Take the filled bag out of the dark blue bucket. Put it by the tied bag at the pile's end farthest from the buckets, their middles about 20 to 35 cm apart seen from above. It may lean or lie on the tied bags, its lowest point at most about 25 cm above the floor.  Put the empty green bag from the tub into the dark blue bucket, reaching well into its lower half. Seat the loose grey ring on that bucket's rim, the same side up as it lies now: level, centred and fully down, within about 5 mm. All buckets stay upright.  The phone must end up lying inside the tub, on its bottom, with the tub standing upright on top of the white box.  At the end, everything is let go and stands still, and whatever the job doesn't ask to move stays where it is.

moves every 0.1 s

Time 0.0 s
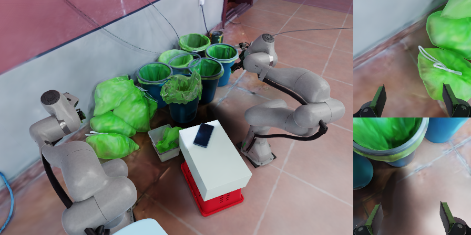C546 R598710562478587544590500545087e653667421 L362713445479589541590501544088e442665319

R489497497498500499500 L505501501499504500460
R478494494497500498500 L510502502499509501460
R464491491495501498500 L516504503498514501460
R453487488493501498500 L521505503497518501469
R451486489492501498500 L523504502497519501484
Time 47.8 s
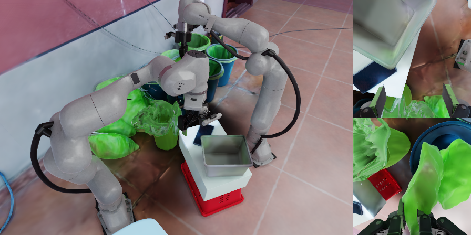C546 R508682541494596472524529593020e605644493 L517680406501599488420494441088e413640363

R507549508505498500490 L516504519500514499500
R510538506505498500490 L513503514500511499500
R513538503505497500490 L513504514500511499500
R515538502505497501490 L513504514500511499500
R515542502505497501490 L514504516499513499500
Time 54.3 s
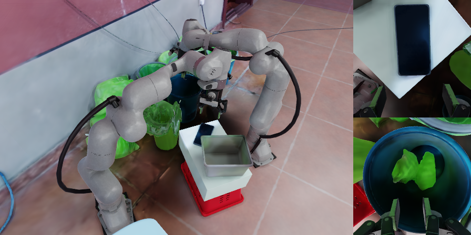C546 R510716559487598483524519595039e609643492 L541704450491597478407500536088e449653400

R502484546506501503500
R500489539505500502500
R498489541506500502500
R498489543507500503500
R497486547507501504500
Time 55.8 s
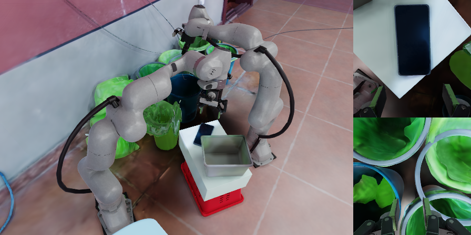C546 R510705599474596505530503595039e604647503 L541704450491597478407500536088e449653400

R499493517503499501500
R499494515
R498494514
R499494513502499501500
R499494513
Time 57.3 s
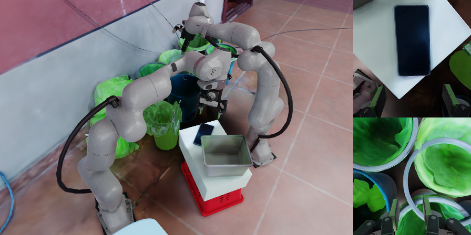C546 R510703607472596508529500596039e602649506 L541704450491597478407500536088e449653400

R501500498
hold
hold
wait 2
R497510498498500497500 L501514501496500501500
R495521497495499493500 L500527501492500503500
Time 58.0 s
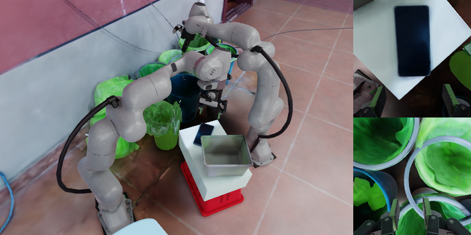C546 R510704606474596506529502596039e601650508 L541705450491597477407500536088e450653401

R491534497492498488500 L500536502490500503500
R486543500491498484500 L501541503489501504500
R484541503493498484500 L502535503490501503500
R484540506495499484500 L502530501493502501500
R485538506496500485500 L501526497495502500500
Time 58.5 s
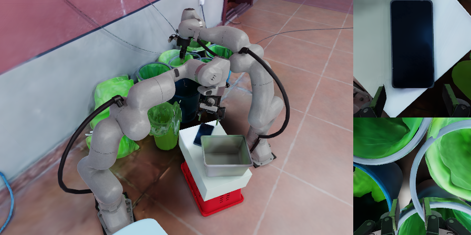C546 R508718603489599492525511596039e592659516 L540718449486593467406499534088e452656404

R489532504498501488500 L500521496497503499500
R492528504500502492500 L500519495499503498500
R496525503502502494500 L501512497499502498500
R499522501503503496500 L500506498500502498500
R500514500504503497500 L500501499500502498500
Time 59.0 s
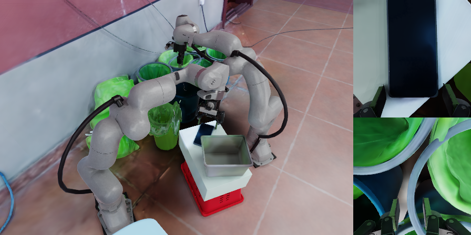C546 R505729604496599488524513596039e585667522 L539723448486593465406499534088e452656404

R500514500504503498500 L501501499500502498500
R500514499504503498500 L501501500500502498500
R500515498504502498500 L502501500500502498500
R500514497504502498500 L502501500
R501510497504502498500
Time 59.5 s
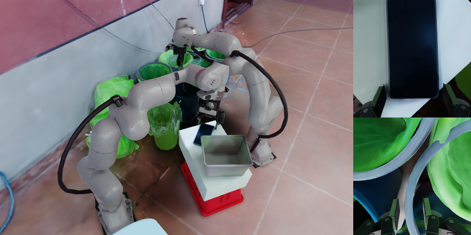C546 R505734604496599488524513596039e585667522 L540723448487593465407500536088e451656404

R501509497504502498500
R502509498504502498500
R502510497504502498500
R502509497504502498500
R502506497504502498500
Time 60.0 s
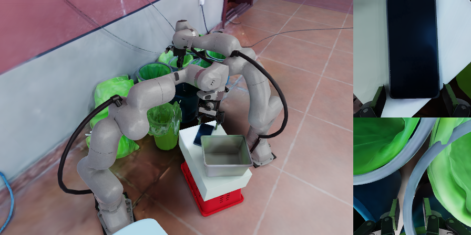C546 R505737604496599488525513596039e585667522 L540723448487593465407500536088e451656404

R502503497504502498500
R502501497504502498460 L500500501500500500460
R501500497504502498460 L500500501500500500460
R502500496503502498461 L499500501500500500460
R503501495502501498476 L497505501499500502460
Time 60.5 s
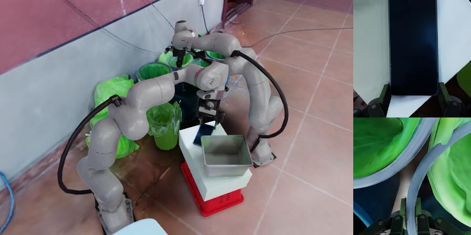C546 R504737604497600491526510596015e585666521 L540722448488593466407501536074e450655404

R504501496501501499485 L498505501499501502460
R504502498500501499485 L498504501500501502460
R503501500500500499485 L498504501
R502501501 L498504501
R500502501 L498504501
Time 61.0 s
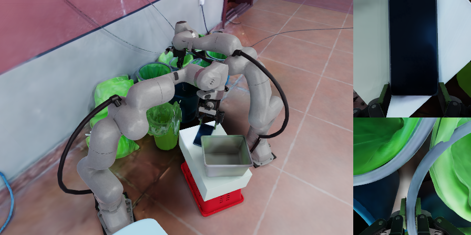C546 R505738603498600492527508596014e586664519 L540722448488593466407501536074e450655404

R499502501 L498504501
R499502501 L498504501
R499502501 L498504501
L498504501
L498504501
L498504501
L498504501
L498504501
L498504501
L498504501
L498504501
L498504501
L498504501
L498504501
R503499504501500498490 L497491502503501500490
R507498506502500496490 L495479504507501499490
R508496506503500496490 L493464505511500497490
R508493506503501497490 L492450506514500496490
R508491505503501498490 L491440505516499494490
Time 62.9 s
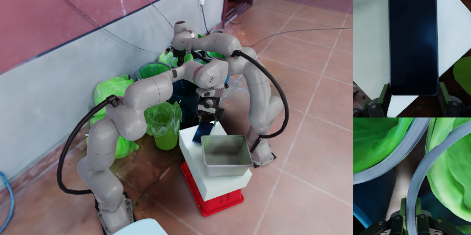C546 R506738605502600494525505597014e586665519 L539716450489596472407500537074e448653401

R507491504503502499490 L492451502513499495490
R506476504505502505490 L490445501515496495490
R505461504506502511490 L488438501517493495490
R505450497508502515490 L486427502520491494490
R508444486507501518490 L484418500522489493490
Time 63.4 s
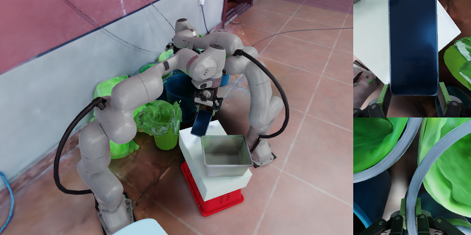C546 R505731608496600501526500597014e588662517 L535696451496599490406499533074e441647393

R509455466504501514490 L484422497521488493490
R510468452501501510490 L486430494519487494490
R508482452500501507490 L491450495514489495490
R504491448499503505490 L497469490509486497490
R502495446499504503490 L501483485506482498490
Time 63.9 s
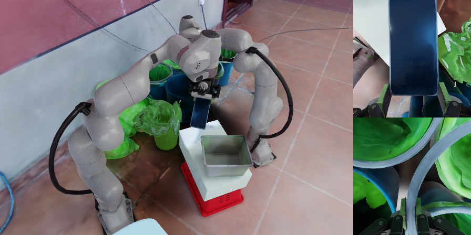C546 R506723596489599503525499597014e596651507 L530676449501600507402499520074e433642384

R503495451499504502490 L503490484504482498490
R503494449499504502490 L504491481503481499490
R505493449500504501490 L502489479503479499490
R507492454501504501490 L501487480503481499490
R508492452502504501490 L499486478503480499490
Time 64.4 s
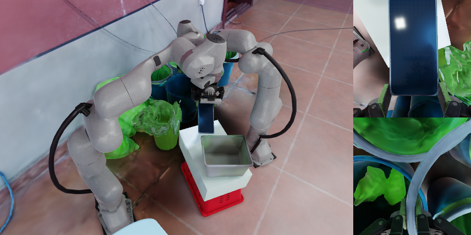C546 R504724579491600501527502596014e600647500 L533677442499600508400500497074e433642382

R508492451502504501490 L498486477503479499490
R508492455502504501490 L497487479503481500490
R508493453501504500490 L498487478503480500490
R508493452501504500490 L499487477503479500490
R508494456501504500490 L499487479503480499490
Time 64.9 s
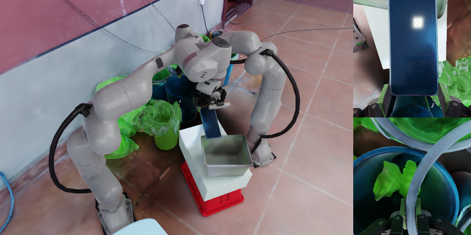C546 R503724563494600500529502596014e604644494 L534677434496600508404499474074e433642381

R509494454501504500490 L499486478503480499490
R509493452501504500490 L499485478503479499490
R510493456502504500490 L498485480502481499490
R510493453502504500490 L499485479502480499490
R511493451501504499490 L500485478502479499490
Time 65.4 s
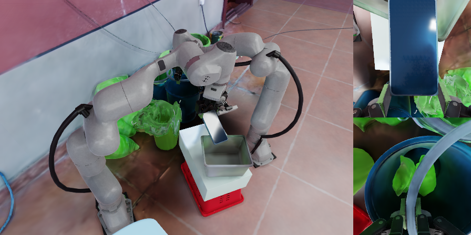C546 R501724548496600500532501595014e607642488 L534677426494600507412498452074e433642379

R511493456501504499490 L501485480502481499490
R511493454501504499490 L502484478502480498490
R511494453501504499490 L503483477502479498490
R512494457501504499490 L502482480502481498490
R513493470501503500490 L503482476502479498490
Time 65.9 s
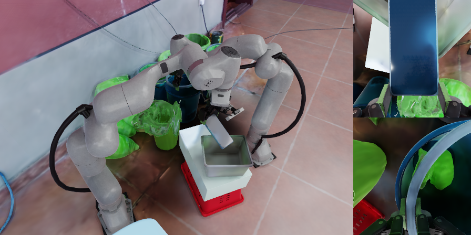C546 R500725532499600499533501594014e610641484 L535677419491599507426498433074e434642378

R514493483501503501490 L504482474502476498490
R514493493501503501490 L505482470501473498490
R513493497501503501490 L506483468501472498490
R512493497501503501490 L507483468500472498490
R512493497501503501490 L508484467500472497490
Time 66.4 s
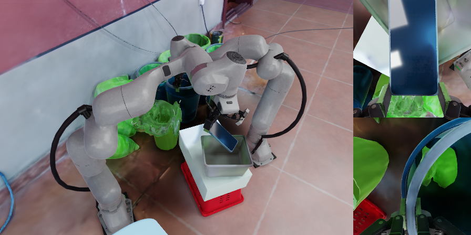C546 R501724530499600499534501594014e611641483 L535676408489599507451501413074e434642377

R512493498 L509484467499472497490
R509494498 L510485466498472497490
R506496499 L509485475498480497490
R502499500 L510486477497481497490
R499501501 L509486479497482497490
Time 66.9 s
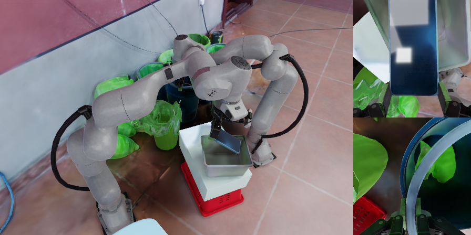C546 R505722529498600501536500593014e615640481 L536675399488599505477502403074e435642375

R496503501 L509486478497482498490
R496502501 L508486483498487498490
R495502501 L508486484498488498490
R495502501 L508486485497489498490
R495502501 L508486485497489497490
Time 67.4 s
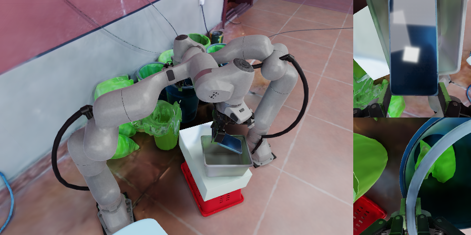C546 R505722529499600501536500593014e615640481 L537675395488599503493502400074e436642375

R495502501 L508485484497489497490
R495501501 L508485484498489497490
R495501501 L508485484498489498490
R496500501 L507486487498492498490
R497499501 L507486490497495498490
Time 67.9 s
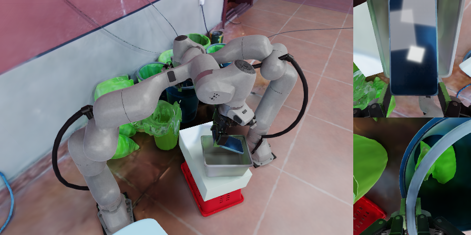C546 R504723529499600501536500593014e614640481 L538675391488599503503503400074e436642375

R497498500 L507487493497497498490
R498498500 L506486494497497498490
L506486494497497498490
L506486494497497498490
L506487495498498497490
